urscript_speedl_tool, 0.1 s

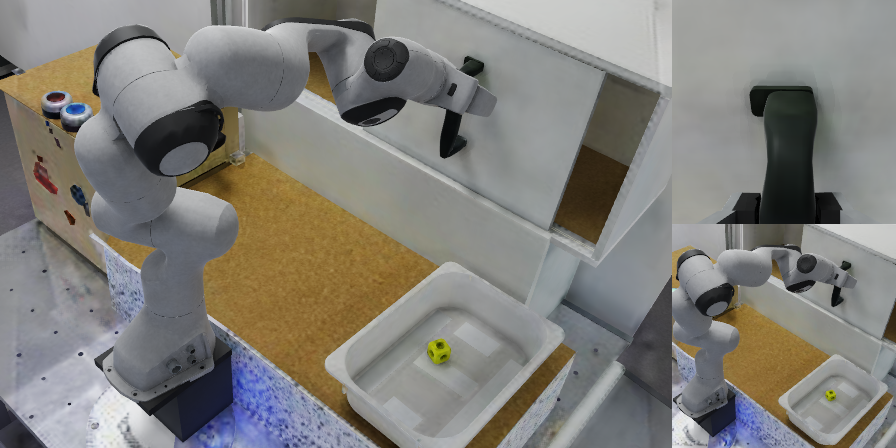R 266 703 1209, 56 54 63, 75 -1 -66, 29. Camera 1181, 4 65 76, 100 -6 0

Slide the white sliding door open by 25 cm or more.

speedl(in_tool([0.003, -0.079, -0.002, 0.00, 0.00, 0.00]), a=5)
rq_move(176)
